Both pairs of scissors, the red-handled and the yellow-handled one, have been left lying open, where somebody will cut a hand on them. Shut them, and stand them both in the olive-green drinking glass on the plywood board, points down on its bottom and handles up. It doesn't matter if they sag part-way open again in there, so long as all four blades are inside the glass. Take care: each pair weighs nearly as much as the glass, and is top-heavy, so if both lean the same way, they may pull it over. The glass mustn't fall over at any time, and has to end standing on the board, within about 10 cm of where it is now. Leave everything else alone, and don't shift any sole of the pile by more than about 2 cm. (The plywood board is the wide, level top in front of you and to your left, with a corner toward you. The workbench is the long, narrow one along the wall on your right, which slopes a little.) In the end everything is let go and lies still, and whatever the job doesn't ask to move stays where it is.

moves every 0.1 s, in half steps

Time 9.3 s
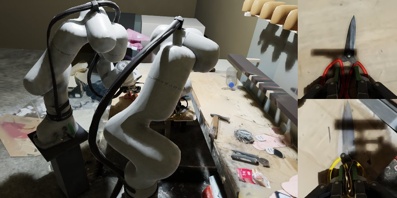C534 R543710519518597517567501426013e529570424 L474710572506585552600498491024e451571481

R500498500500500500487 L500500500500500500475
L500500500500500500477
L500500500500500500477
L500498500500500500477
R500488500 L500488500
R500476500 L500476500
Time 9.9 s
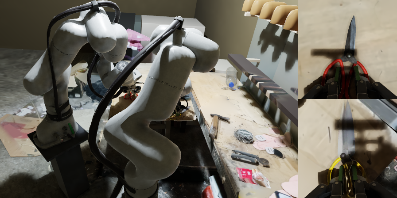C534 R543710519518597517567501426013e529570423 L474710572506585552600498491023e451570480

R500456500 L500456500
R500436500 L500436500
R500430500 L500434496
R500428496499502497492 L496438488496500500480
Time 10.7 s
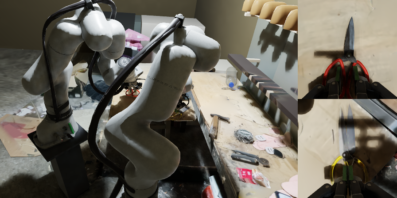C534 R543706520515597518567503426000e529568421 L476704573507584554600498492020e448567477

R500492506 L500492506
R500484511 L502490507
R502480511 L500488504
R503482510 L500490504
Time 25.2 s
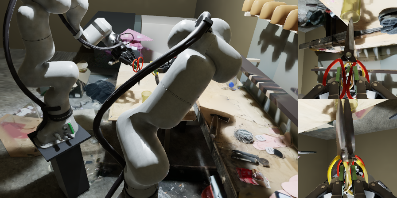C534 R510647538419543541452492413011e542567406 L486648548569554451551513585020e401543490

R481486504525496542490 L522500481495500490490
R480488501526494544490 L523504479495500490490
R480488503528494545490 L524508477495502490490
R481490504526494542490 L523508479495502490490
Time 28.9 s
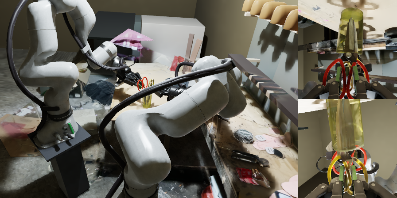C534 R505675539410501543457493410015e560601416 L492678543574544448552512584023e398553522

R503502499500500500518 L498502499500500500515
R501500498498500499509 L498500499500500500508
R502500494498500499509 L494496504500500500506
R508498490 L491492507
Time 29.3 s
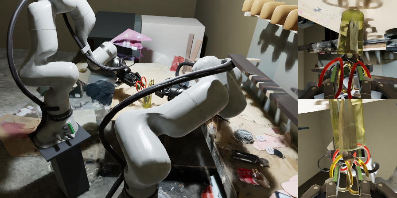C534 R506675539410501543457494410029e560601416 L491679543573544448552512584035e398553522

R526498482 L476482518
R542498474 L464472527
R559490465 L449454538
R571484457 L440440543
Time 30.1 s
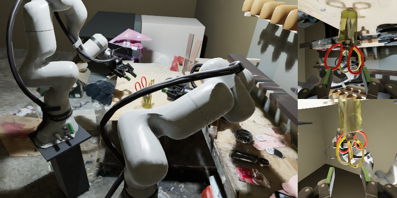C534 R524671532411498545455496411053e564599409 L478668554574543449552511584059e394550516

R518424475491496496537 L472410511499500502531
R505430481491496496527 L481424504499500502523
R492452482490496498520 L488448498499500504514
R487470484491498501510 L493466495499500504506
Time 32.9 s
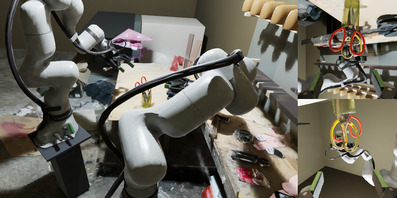C534 R525660529410501543457493410085e562590405 L475656555573545448552512584086e395546505

R500500504
hold
hold
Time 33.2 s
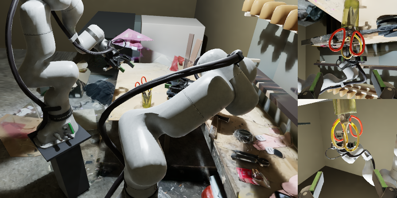C534 R526660529410501543457493410085e562590405 L475656555573545448552512584086e395546505

done
